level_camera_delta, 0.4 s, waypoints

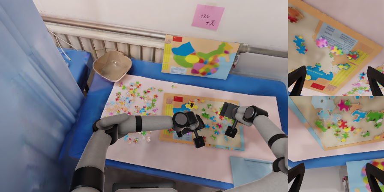R 439 944 424, 18 90 39, -91 0 42, 89. L 208 983 359, -2 100 9, -94 1 -35, 89. Camera 1101, 0 87 49, 100 0 0

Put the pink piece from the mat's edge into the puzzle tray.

R500500500500500500501 L492496501500499501501
